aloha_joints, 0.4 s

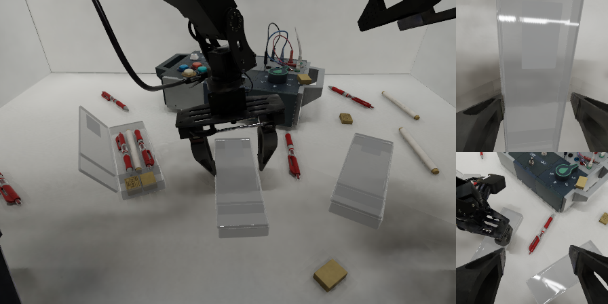R joints 30 -53 63 3 33 2, 211 -163 255, 60 41 -69, 49 -87 -9, 68. L joints -49 23 28 -7 34 -47, 235 -4 40, 0 -13 -99, 6 -99 13, 67. Camera -104 13 312, 81 0 -59, -1 -100 0
[-0.848, 0.397, 0.481, -0.120, 0.594, -0.820, 0.98, 0.525, -0.934, 1.107, 0.046, 0.584, 0.034, 1.00]

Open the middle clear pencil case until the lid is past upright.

[-0.872, 0.400, 0.481, -0.114, 0.585, -0.850, 1.00, 0.525, -0.934, 1.107, 0.046, 0.584, 0.034, 1.00]
